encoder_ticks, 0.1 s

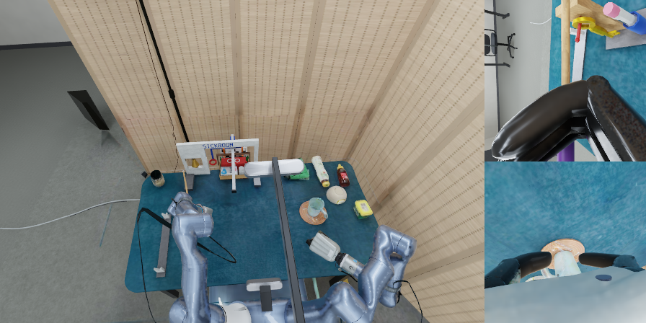R joints 46 -61 -47 -113 -102 103 -62, 273 -257 204, 42 0 -91, 44 87 20, 28, tips -6 96 116, -23 116 144, -25 79 89, -39 79 74, -58 82 68. L joints -116 -62 68 -86 119 48 -14, 421 315 214, 9 78 -62, 10 -63 -77, 17, tips 2 98 117, 24 114 142, 24 77 86, 39 75 74, 56 75 66. Camera -57 62 1249, 62 -1 -79, -5 -100 -3
2569,1353,1510,767,888,3225,1342,28,-6,96,116,-23,116,144,-25,79,89,-39,79,74,-58,82,68,723,1340,2817,1073,3402,2596,1894,17,2,98,117,24,114,142,24,77,86,39,75,74,56,75,66

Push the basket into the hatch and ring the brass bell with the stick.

2569,1353,1510,767,888,3225,1342,32,-6,96,115,-23,116,144,-25,79,89,-39,79,74,-58,82,68,739,1396,2833,1049,3421,2615,1941,0,2,98,117,24,113,142,24,77,86,39,75,74,56,75,66
